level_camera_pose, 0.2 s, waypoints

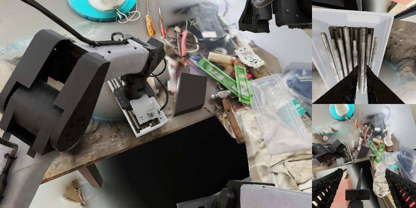R 224 238 302, -8 88 48, 98 -1 18, 94. L 4 617 320, -2 100 -2, -86 -2 -51, 19. Camera 663, 11 87 48, 99 -13 0
R556559325492588548598499518094 L501654330498600498414498449019

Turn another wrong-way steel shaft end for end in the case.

L501656330499600499414499450022
